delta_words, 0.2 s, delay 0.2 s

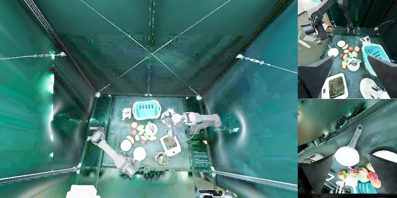R -116 1164 -18, 25 96 10, -85 17 50, 86. L 115 905 216, -78 63 -6, -7 0 100, 86. Camera 1262, 2 90 44, 100 -2 0

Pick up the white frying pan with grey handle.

R left 21 down 31 near 27 tipaway 9 cw 16 tipleft 4 open 1 L tipaway 0
